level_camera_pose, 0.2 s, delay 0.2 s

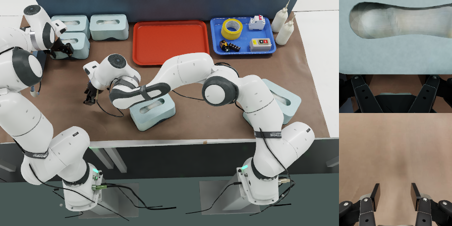R -399 1117 617, -59 81 -2, -3 0 100, 52. L -563 1138 874, 0 100 7, 100 0 1, 77. Camera 1175, 0 90 43, 100 0 0
R400779404441581498497500600052 L359785468500600507600500501077

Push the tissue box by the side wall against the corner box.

L358786471500600509600500504078
